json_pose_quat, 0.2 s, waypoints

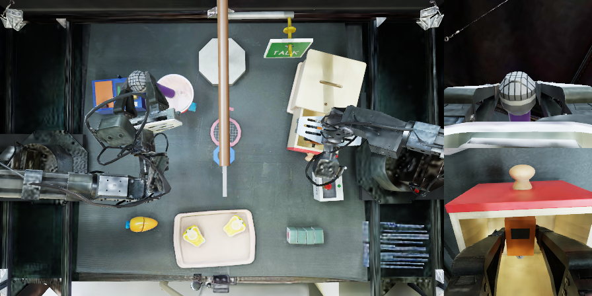R 84 -254 60, -7 1 -100, 20 98 -1, 31. L 177 162 271, 98 15 -9, 17 -94 28, 37. Camera 19 -3 861, 4 0 -100, 0 -100 0
{"right": {"position": [0.084, -0.254, 0.060], "rotation": [0.036, -0.099, -0.994, 0.000], "gripper": 0.031}, "left": {"position": [0.177, 0.162, 0.271], "rotation": [0.045, 0.722, 0.161, 0.671], "gripper": 0.037}}

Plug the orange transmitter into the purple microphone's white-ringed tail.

{"right": {"position": [0.086, -0.247, 0.095], "rotation": [0.090, -0.098, -0.991, -0.025], "gripper": 0.000}, "left": {"rotation": [0.044, 0.722, 0.161, 0.671], "gripper": 0.000}}
